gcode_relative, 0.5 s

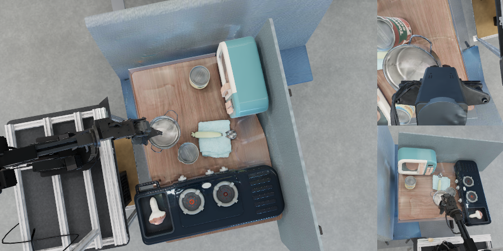R 231 23 132, 12 -4 -99, -96 26 -12, 7. Camera 344 -18 964, 1 5 -100, 99 -16 0

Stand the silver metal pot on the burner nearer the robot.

G91 G1 X10.7 Y-51.7 Z2.5 A-0.3 B-0.3 C-1.9 S0.0
